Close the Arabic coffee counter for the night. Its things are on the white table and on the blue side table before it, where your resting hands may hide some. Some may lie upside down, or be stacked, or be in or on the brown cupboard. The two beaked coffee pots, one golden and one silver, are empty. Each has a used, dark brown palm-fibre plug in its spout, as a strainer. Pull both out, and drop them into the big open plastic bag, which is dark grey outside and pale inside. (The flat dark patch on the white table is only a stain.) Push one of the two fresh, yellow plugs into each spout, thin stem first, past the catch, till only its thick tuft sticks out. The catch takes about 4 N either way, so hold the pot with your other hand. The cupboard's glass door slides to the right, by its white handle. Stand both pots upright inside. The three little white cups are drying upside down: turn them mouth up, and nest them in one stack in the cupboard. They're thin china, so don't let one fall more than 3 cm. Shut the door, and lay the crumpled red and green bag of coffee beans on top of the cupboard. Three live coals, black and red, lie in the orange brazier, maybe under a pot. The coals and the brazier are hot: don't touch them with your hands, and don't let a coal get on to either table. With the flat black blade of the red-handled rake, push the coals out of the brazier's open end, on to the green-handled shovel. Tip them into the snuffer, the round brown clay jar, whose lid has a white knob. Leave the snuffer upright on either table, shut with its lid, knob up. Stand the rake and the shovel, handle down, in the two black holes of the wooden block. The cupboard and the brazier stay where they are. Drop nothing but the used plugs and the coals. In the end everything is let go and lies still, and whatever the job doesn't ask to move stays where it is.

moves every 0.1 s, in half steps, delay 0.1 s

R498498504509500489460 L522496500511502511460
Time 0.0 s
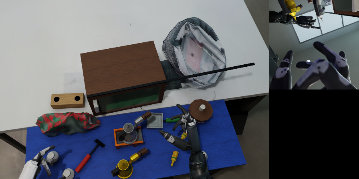C562 R527687323420441513551445566083e565728230 L442696291594493534466470589086e417713192

R499500508516502477460 L540492502522504520460
R501500512519504472474 L552490501528506521465
R505500513519504472491e563494534 L546492503530506521481
R507498513519504472500e573490537 L540494502528506519494
R509502513521504468500 L534496503526506519500
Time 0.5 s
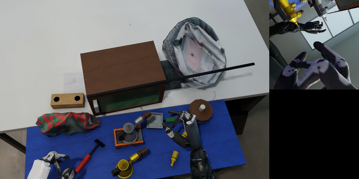C562 R525686324411455507541428557036e570727235 L452694291596504529477445581027e421716193

R509500513521504470500 L528498503526508519500
R507498513519504472500e565482539 L526496503528510519500
R507496513521504472500e572478541 L524496504528508519500
R510500517521506468500 L522496504528508519500
R514498517521506470500 L520496504528510519500e476492516
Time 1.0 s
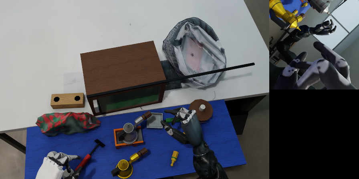C562 R523687326403478503521411541036e584724243 L460692291596514524495423564027e424718195

R509496513519504472500e560470540 L518496504528510519500e464484519
R507496509512502483500e559472534 L518500504526512523500
R513496509507502491500 L516498506526514521500
R513496507 L513496507526512521500e414448536
R508500505 L511502507526514525500
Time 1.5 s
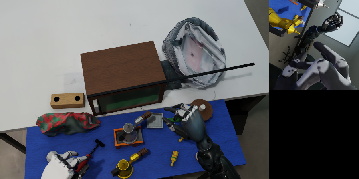C562 R524686328400493503508405531036e593719250 L466690291595523520513410541027e417715201

R508502503e533482513 L511504509526514525500
R506502503e537478516 L511502511526514525500
R510500505 L513502511526514525500e446452555
R508496505 L511502513526514525500e452452558
L508504517526514525500
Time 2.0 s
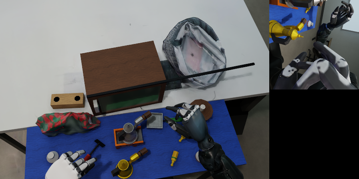C562 R525686329400493504508405530036e597717252 L471691291592537514535408515027e402705211

R496502498e525484513 L508502519528514525500
Re527482515 L510502519528514523500e474462560
R504498502 L510504521528516523500e476460562
R504498502 L508506525526514525500
L509504529526514525500
